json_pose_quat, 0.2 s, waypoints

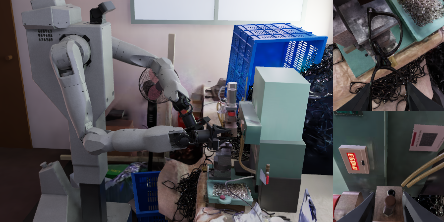R 751 -326 308, 95 31 0, 1 0 -100, 34. L 626 -208 206, 45 -27 -85, -51 -86 0, 46. Camera 642 -1749 927, -11 93 -34, 99 11 0
{"right": {"position": [0.751, -0.326, 0.308], "rotation": [0.572, -0.570, 0.415, -0.418], "gripper": 0.034}, "left": {"position": [0.626, -0.208, 0.206], "rotation": [0.073, 0.929, -0.251, 0.263], "gripper": 0.046}}

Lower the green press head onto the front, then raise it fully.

{"right": {"position": [0.751, -0.326, 0.300], "rotation": [0.568, -0.574, 0.418, -0.415], "gripper": 0.000}, "left": {"gripper": 0.030}}
